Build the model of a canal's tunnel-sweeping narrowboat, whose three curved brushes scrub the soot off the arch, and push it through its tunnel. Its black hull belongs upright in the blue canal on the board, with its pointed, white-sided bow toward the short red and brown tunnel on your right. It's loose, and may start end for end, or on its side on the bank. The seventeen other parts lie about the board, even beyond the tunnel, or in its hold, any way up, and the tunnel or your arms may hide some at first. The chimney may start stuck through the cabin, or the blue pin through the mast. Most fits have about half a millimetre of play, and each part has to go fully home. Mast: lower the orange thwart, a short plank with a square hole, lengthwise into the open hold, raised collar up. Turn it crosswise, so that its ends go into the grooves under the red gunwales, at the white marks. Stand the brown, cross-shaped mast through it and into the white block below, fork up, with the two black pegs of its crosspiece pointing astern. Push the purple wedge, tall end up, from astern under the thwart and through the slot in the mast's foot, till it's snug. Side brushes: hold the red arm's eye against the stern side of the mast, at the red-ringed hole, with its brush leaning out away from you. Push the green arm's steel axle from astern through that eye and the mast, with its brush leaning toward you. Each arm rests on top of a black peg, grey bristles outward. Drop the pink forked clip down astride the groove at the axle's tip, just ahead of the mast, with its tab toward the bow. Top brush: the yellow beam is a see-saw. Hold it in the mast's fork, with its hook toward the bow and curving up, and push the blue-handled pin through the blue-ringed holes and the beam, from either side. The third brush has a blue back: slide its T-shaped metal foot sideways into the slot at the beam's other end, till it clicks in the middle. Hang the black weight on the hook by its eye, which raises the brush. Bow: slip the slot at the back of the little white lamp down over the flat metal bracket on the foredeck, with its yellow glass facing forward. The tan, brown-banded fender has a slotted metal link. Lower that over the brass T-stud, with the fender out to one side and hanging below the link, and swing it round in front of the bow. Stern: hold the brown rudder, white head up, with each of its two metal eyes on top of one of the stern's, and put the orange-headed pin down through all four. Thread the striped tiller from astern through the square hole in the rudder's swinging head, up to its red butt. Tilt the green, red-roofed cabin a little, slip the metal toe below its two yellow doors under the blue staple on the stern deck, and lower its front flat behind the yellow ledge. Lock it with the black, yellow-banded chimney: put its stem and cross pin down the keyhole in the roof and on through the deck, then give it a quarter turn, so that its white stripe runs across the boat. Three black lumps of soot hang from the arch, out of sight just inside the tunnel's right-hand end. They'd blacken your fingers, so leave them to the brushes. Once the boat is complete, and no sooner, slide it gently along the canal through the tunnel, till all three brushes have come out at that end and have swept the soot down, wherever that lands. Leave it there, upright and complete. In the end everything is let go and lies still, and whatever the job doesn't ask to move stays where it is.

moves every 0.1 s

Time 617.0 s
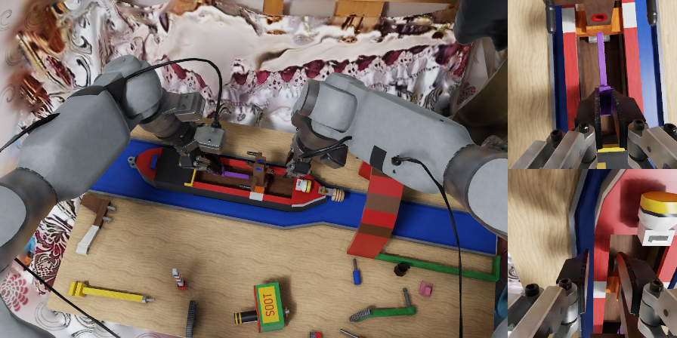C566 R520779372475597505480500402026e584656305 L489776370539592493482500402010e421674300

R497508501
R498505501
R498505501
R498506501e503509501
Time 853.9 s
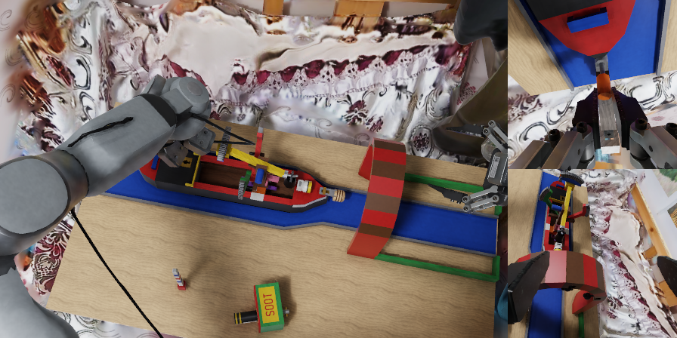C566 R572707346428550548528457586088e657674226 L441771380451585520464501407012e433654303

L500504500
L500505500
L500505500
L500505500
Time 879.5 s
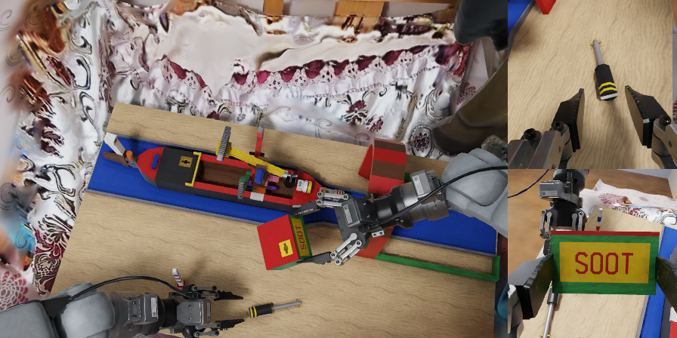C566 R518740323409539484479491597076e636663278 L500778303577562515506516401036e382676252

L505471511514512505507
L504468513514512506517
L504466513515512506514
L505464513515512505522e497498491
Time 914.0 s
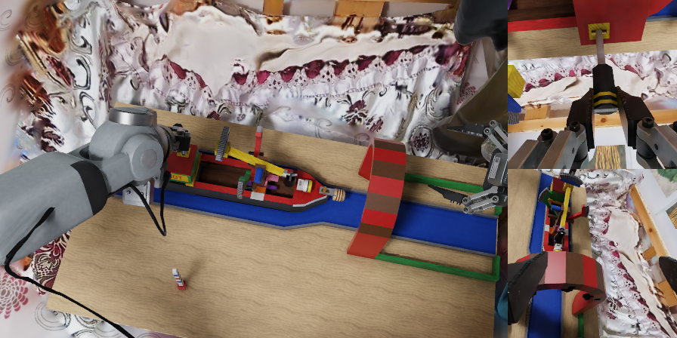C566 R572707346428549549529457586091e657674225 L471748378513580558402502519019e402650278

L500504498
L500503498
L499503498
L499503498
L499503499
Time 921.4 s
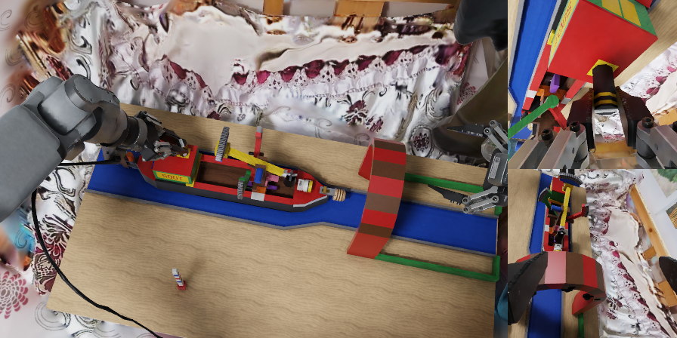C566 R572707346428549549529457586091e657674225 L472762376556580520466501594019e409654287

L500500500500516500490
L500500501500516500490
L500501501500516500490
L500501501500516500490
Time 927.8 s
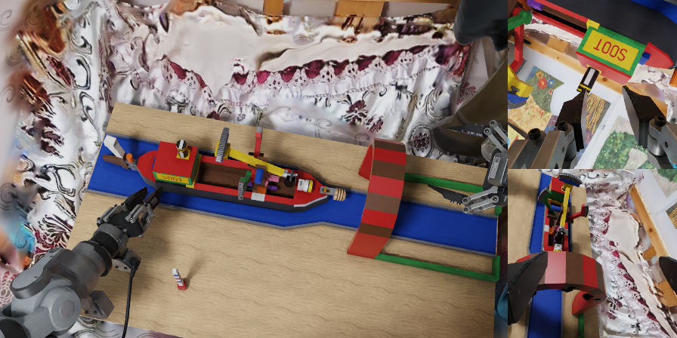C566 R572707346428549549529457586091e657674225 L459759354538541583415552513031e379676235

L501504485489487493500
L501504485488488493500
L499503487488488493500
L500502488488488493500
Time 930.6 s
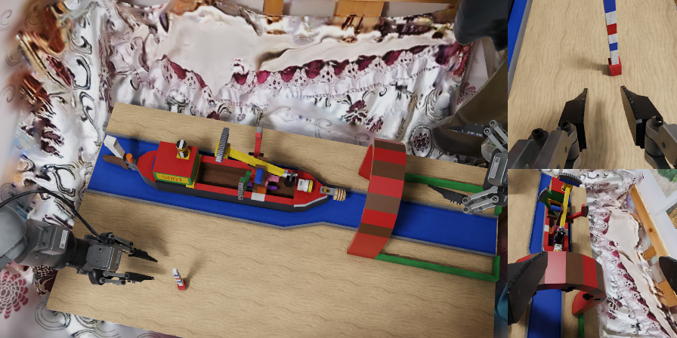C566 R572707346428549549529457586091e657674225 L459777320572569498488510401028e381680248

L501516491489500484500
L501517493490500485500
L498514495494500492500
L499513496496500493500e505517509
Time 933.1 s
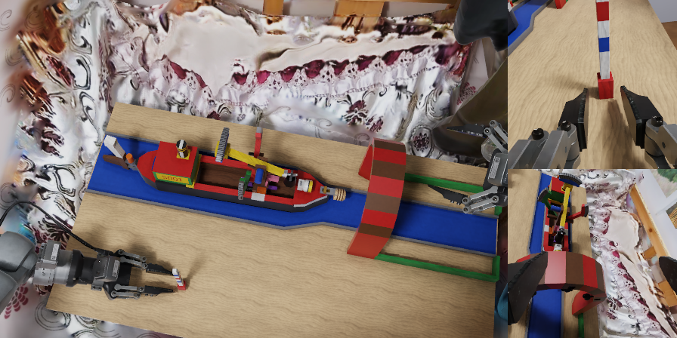C566 R572707346428549549529457586091e657674225 L468787316592538493493500400028e387697258

L508503497499498500500e498508490
L505501498
L504501498
L505502499
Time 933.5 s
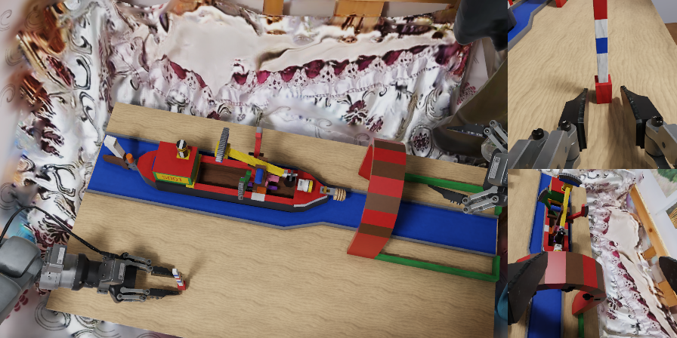C566 R572707346428549549529457586091e657674225 L470788316593538495495499400028e387699256

L506502499
L507502499
L505501499500500500473e500506495
L502501498500500500473e499506495
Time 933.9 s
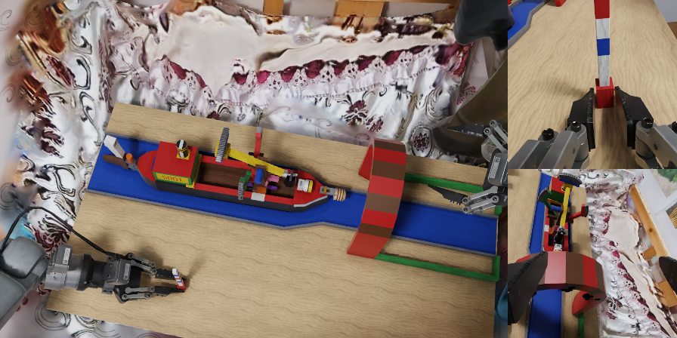C566 R572707346428549549529457586091e657674225 L472788316592538495495500400016e387700256

L500499499500500499483
L499500499500500500488
L499500501500500500488
L500500500500500500488
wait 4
L500493499
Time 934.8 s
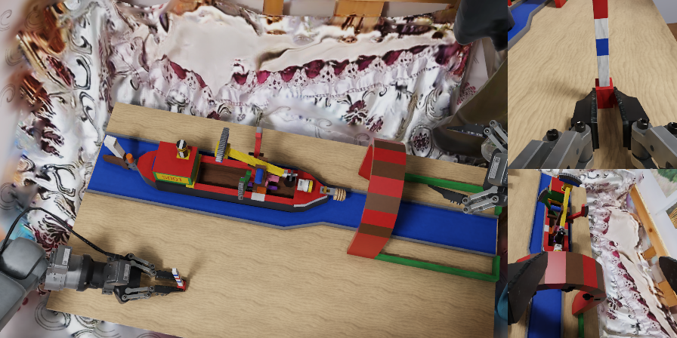C566 R572707346428549549529457586091e657674225 L472788315593537495495499400013e387700255

L501486499
L496475505500500501490
L492468510501500502490
L484471519503501506490
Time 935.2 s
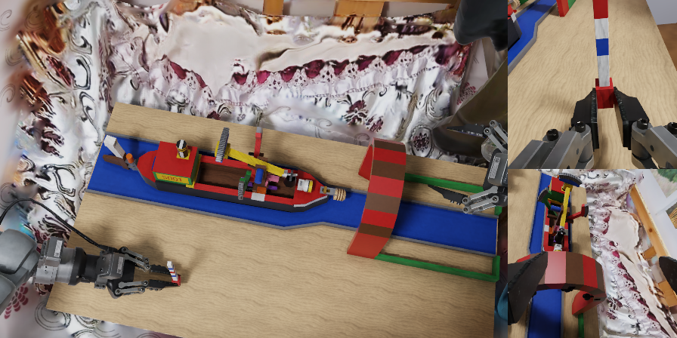C566 R572707346428549549529457586091e657674225 L469780317591540494494499400013e385696252

L480478523503502510490e496492494
L483483523503501508490e498496496
L481485524504500510490
L475490524504502516490
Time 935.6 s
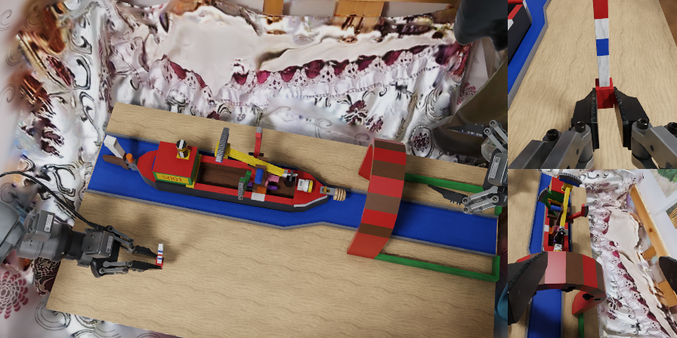C566 R572707346428549549529457586091e657674225 L461775324583555493492500400013e384693251

L484487521504501511490
L486488521504501509490
L479493521503502513490
L481490523504501511490
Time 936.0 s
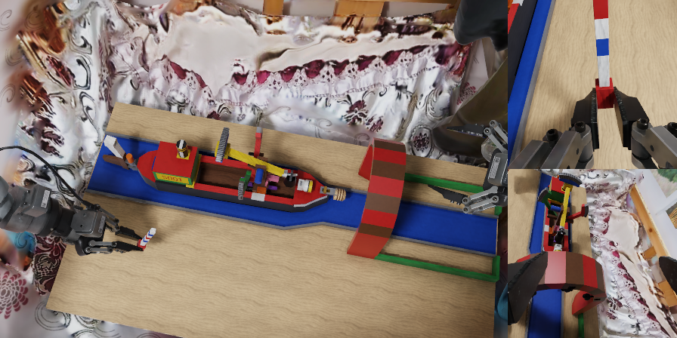C566 R572707346428549549529457586091e657674225 L453772332572569494489503401013e384690254

L482489525504501511490
L477493525503502513490
L480490526504501511490
L479491526504501511490
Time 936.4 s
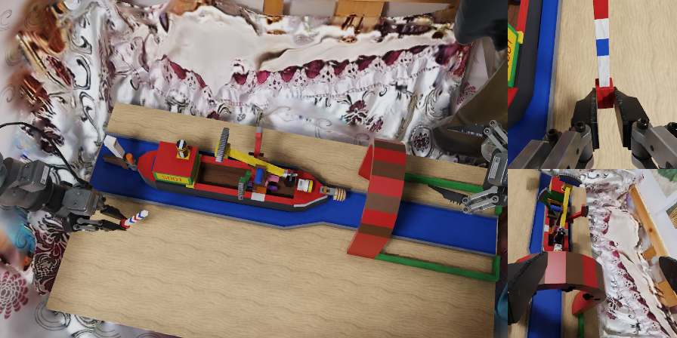C566 R572707346428549549529457586091e657674225 L444770341559581495486505401013e386688258

L476493527503502513490
L479492527503501512490
L478492527503501511490
L474494527503501512490
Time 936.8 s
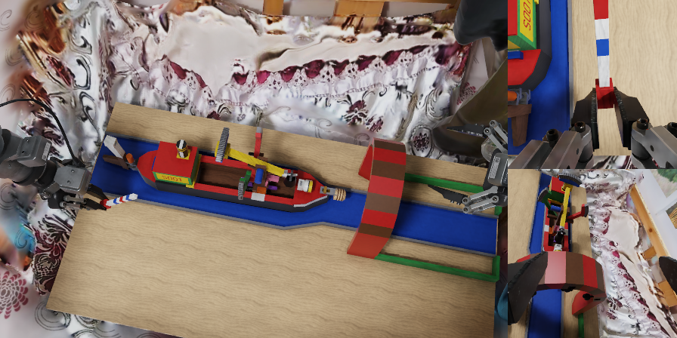C566 R572707346428549549529457586091e657674225 L434767351544590497483505402013e388686265

L477494527503501512490
L477494526503501512490e510485519
L476495527503501513490e511483520
L474495525503501513490
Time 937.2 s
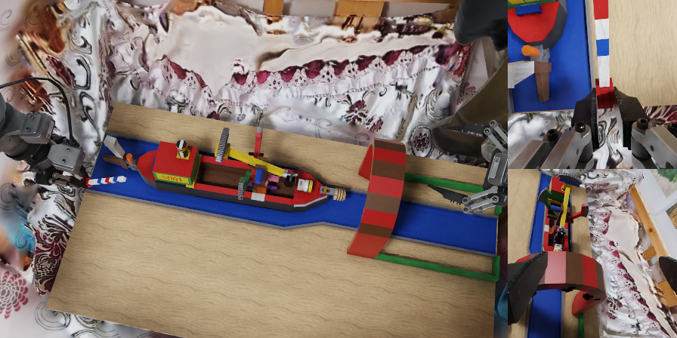C566 R572707346428549549529457586091e657674225 L424766361527596500480506402013e392682272

L476495526503501513490
L475496527503502514490
L480495523503502512490
L479496523503501512490
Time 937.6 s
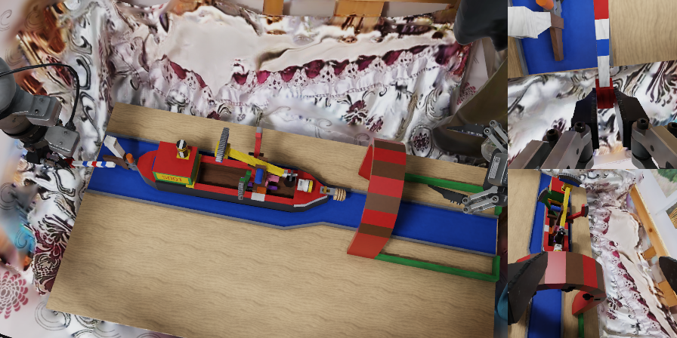C566 R572707346428549549529457586091e657674225 L415765370508600504476505403013e397678279

L475496526503501515490e517484519
L483496521502501511490e515483517
L480495521503502514490
L473497525504502517490
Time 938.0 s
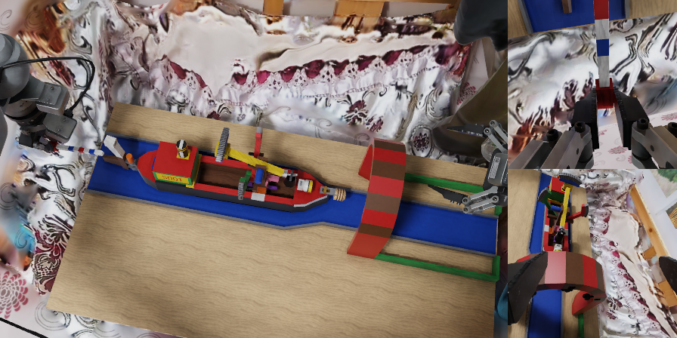C566 R572707346428549549529457586091e657674225 L406764380488599508473504404014e403674285

L487498517502501511490
L488497515502501511490
L483497517503501515490
L492498514503501511490e513489510
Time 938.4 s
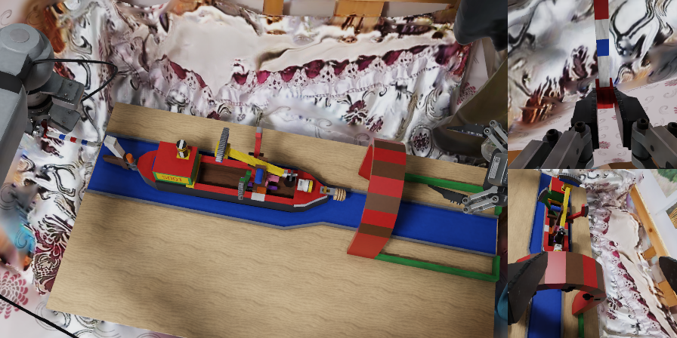C566 R572707346428549549529457586091e657674225 L401763386472595511471503404014e408673291

L495499513502501508490e513490510
L490497513501501509490
L494498513501501508490
L495499510501501506490
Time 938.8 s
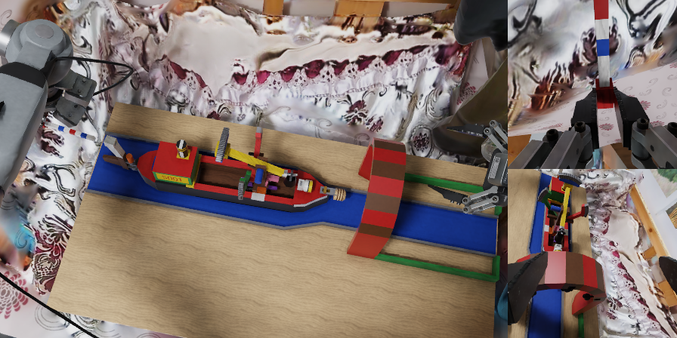C566 R572707346428549549529457586091e657674225 L399762391462591514469501405014e413671294

L496500506501500504490
L500500502
L504501499e503492502
L506501498e503491501
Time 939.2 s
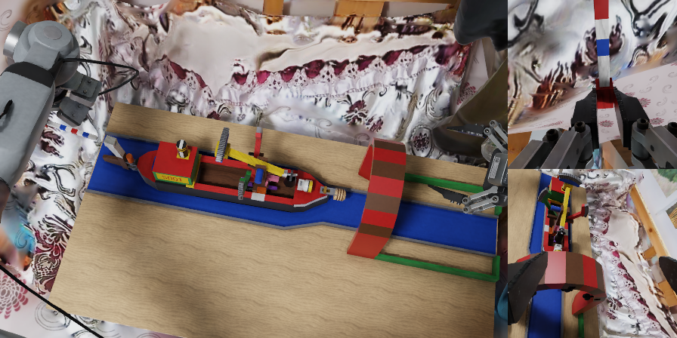C566 R572707346428549549529457586091e657674225 L399763392460591514469501405014e414670295

L504498499
L505498499500501501490
L505499499
L502499500
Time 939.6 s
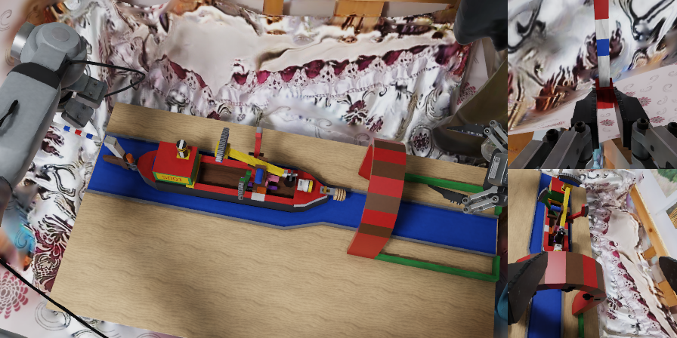C566 R572707346428549549529457586091e657674226 L401763392459590514468501405014e415669295

hold
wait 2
R492502503498499502500
R485505507496498504500
R477510512495497504500
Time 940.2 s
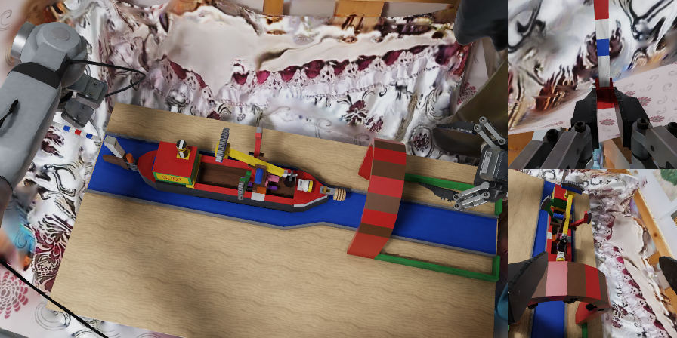C566 R567707348425548546528461588091e657670230 L401763392459590514468501405014e415668295

R473513515494497505500
R472513514494497505500
R474514514494497504500
R472513515495497504500
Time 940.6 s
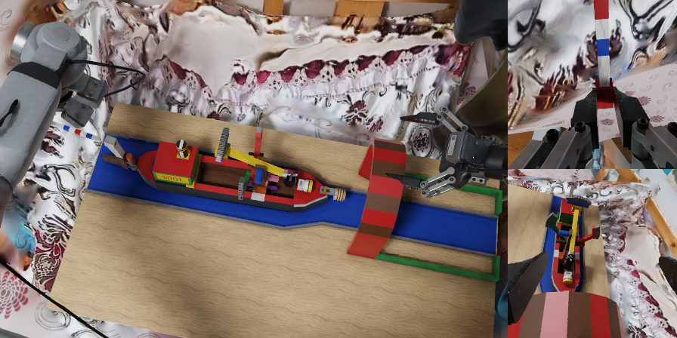C566 R554711353419545538526470592091e653664244 L401762392459590514468501405014e415668296

R471513516495497504500e490500535
R471513515495498504500e490505534
R470512516495498505500
R470512515495497504500
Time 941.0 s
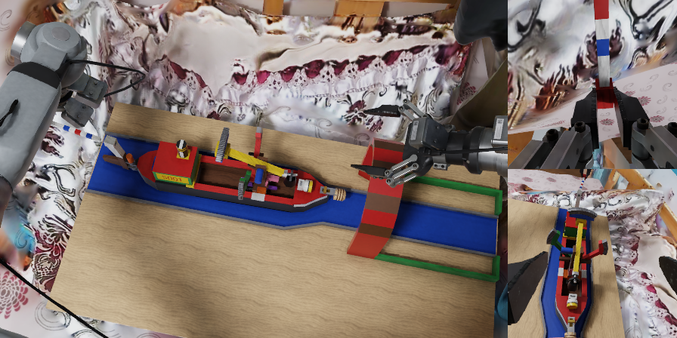C566 R542716359415543531524478595091e648663258 L401762392459590514468501405014e415668296

R471512516495497504500
R471510517496498504500
R472511516496498504500e484513531
R471511516495497505500e483517531
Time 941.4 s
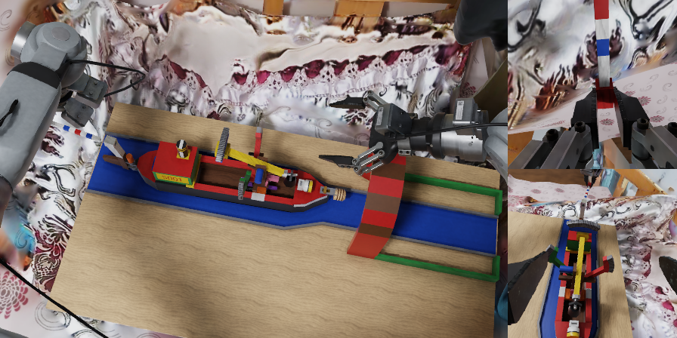C566 R529720364412540525521486597091e641665271 L401762392459590514468501405014e415668296

R470512517495497505500
R471511517496498504500
R484506511497499503500
R487505509497499503500
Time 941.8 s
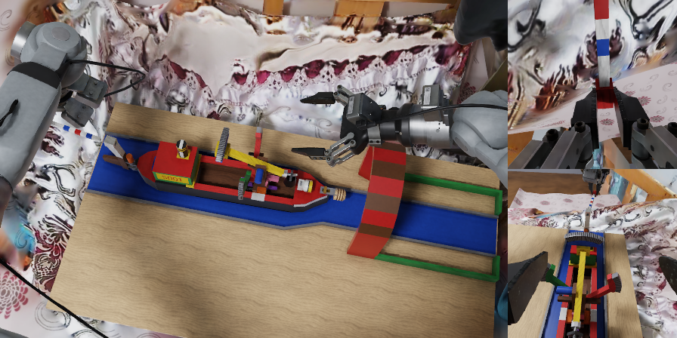C566 R519723369409536520519493598091e634669281 L401762392459590514468501405014e415668296

R486505510497499503500
R482506508497498503500
R487505508498498503500e489514512
R491504508498499502500e492514509
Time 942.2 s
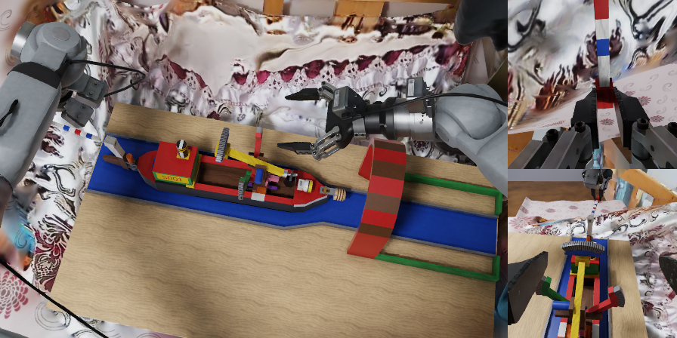C566 R513725372407533516516497599091e629673287 L401762392459590514468501405014e415668296

R494503506
R495501504499500501500
R495502504498499502500
R495502504
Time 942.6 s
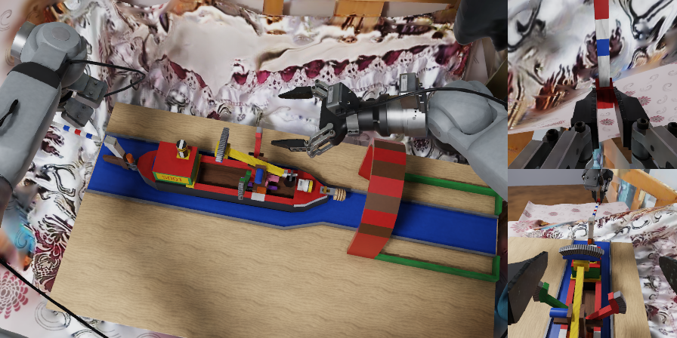C566 R510726373406532514515500599091e626675289 L401762392459590514468501405014e415668296

R495502504499500501500
R495501503499499502500
R495502503
R498501503
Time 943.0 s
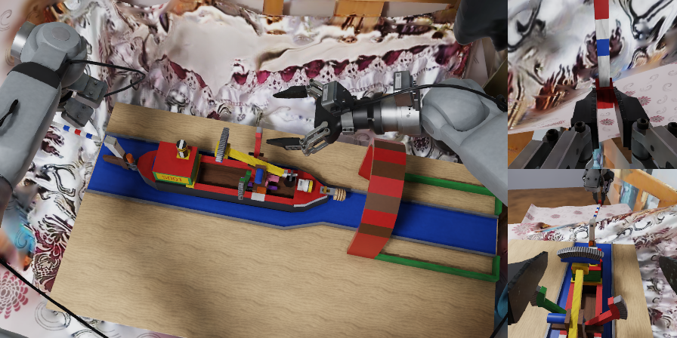C566 R508727374406531513514501599091e624677291 L401762392459590514468501405014e415668296

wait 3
L502500499
L504500498
L506500498
L506500498
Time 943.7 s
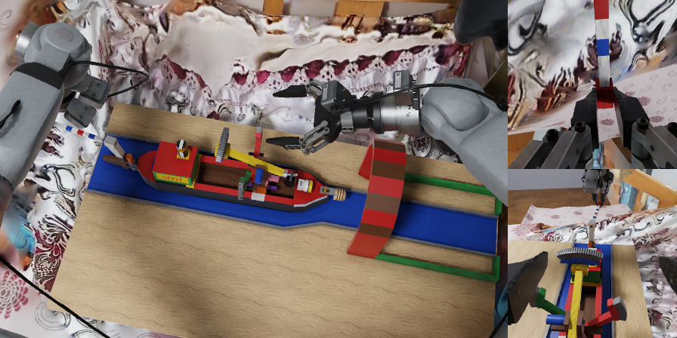C566 R508727374406531513514501599091e624677291 L402762391459590514468501405014e415668295

L503500499
Le503496502
Le503496502
hold
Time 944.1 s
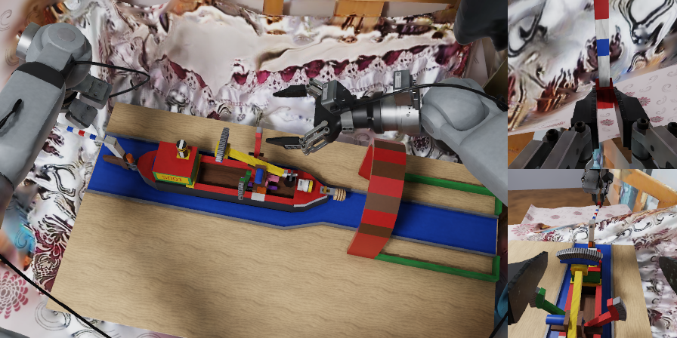C566 R508726374406531513514501599091e624677291 L403762391459590514468501405014e415667296

hold
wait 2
L502501500500499500490
L502501500
hold
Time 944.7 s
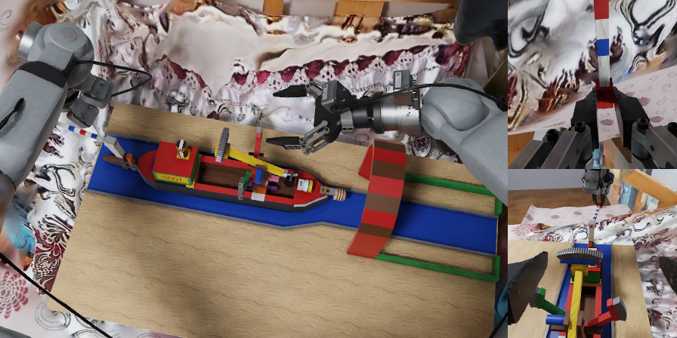C566 R508726374406531513514501599091e624677291 L403762391459590514469501405014e416667296

hold
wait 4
L502500499
L504500499
L505500499
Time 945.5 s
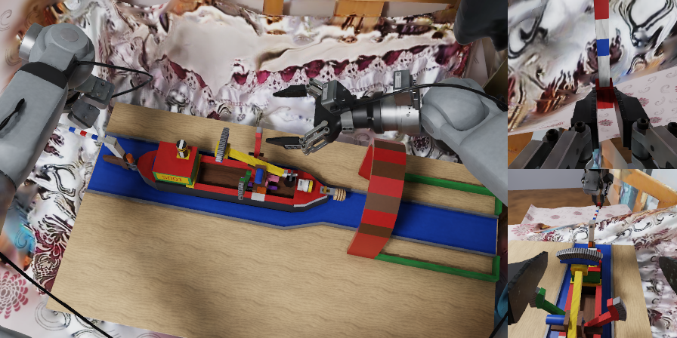C566 R508726374406531513514501599091e624677291 L404763391459590514469500405014e416667296

L504500499
L506499499
L507498499e505491502
L505497499e505490502
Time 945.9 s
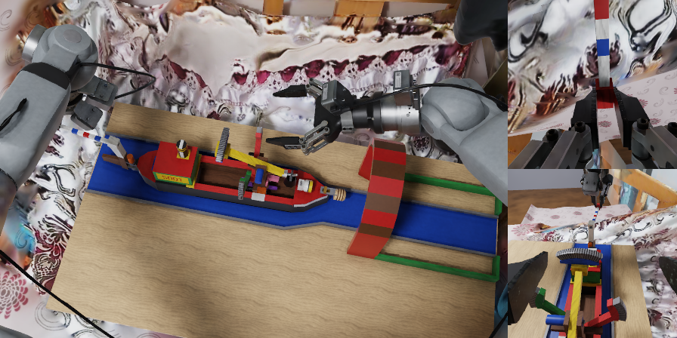C566 R508726374406531513514501599091e624677291 L405763390459590513470500405014e416666296

L503497500
L504499501
L504499501
L504499501
L503500501
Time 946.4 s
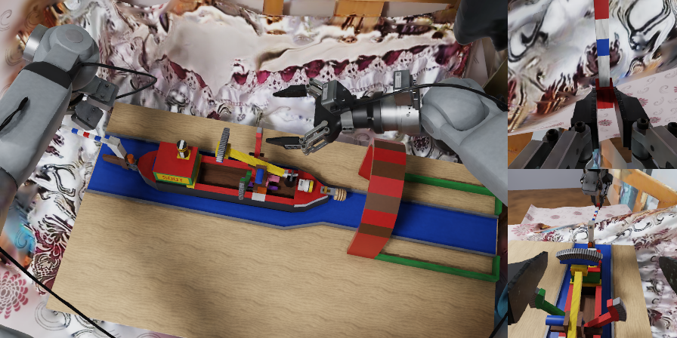C566 R508726374406531513514501599091e624677291 L405762390458590514469500405014e417664296

L503500501
hold
hold
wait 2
L500498501500501502490
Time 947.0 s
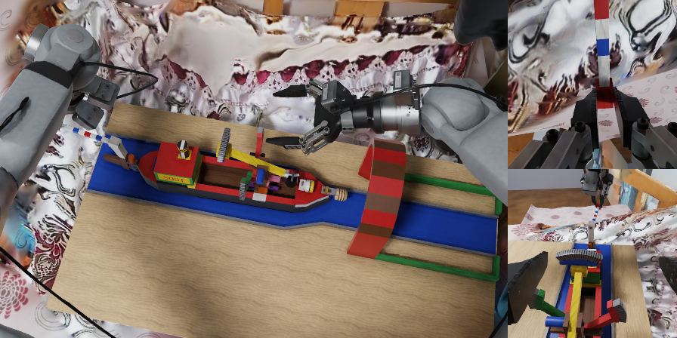C566 R508726374406531513514501599091e624677291 L406762390458590514469500405014e417664296

L499497503500501503490
L499496504500501503490
L497496504500501503490
L496497502
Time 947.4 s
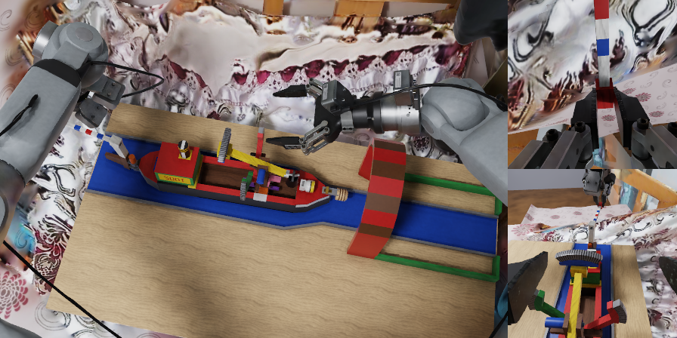C566 R508726374406531513514501599091e624677291 L407761392456588515467499406014e419664297

L496498500e503496501
L496499500e503496501
L496499500
L496499500
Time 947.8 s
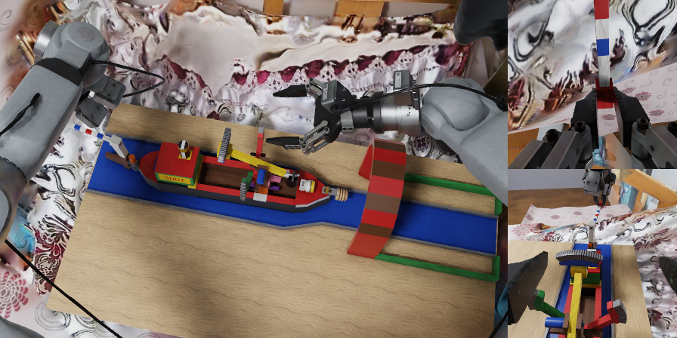C566 R508726374406531513514501599091e624677291 L407761392455588515467499406014e419663298

L496499500
L496499500
L496499500
L497500500
L498500499
L498500499
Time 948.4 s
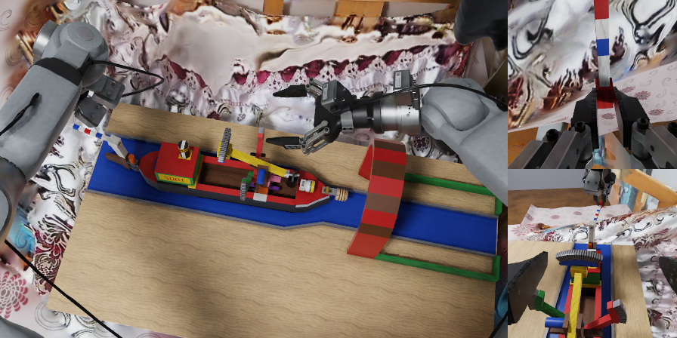C566 R508726374406531513514501599091e624677291 L406761392455588515467499406014e419663298

hold
hold
hold
L502501502500503499490
L504501503500505499490
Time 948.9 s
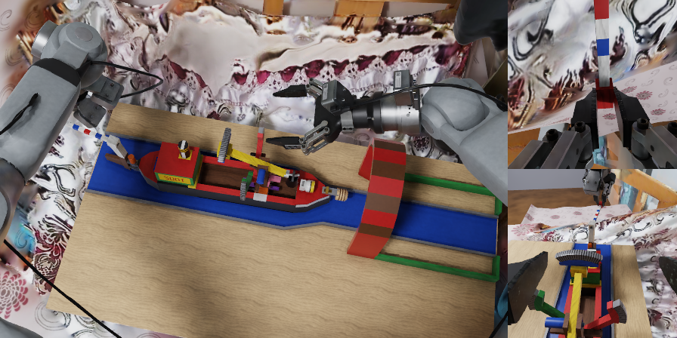C566 R508726374406531513514501599091e624677291 L406761392456588516465499406014e419663297

L504501503500504499490
L504501502
L503501501
L503501500
